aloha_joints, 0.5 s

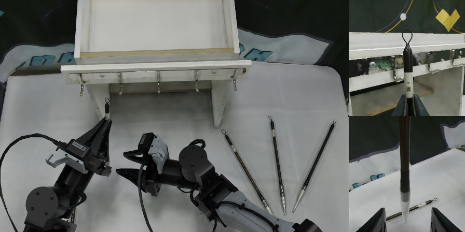R joints 40 109 61 36 -35 8, 335 112 184, 24 95 -17, 92 -28 -26, 43. L joints -20 73 36 51 10 -3, 374 138 328, 85 -48 24, -49 -87 0, 7. Camera 79 3 1058, 39 0 -92, -1 -100 0
[-0.341, 1.269, 0.620, 0.895, 0.168, -0.045, 0.07, 0.706, 1.901, 1.067, 0.621, -0.606, 0.146, 0.44]

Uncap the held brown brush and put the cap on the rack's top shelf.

[-0.341, 1.269, 0.620, 0.894, 0.168, -0.047, 0.00, 0.762, 1.999, 1.209, 0.563, -0.565, 0.164, 0.29]
